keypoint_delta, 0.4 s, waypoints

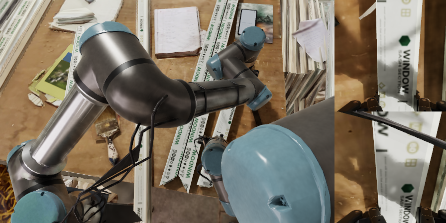R 127 837 246, 16 89 42, -93 0 36, 51. L 239 836 533, 7 98 16, -93 0 37, 52. Camera 866, -8 91 42, 100 9 0

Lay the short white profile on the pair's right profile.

R464424519461500516535500486 L455423523535500484460500515
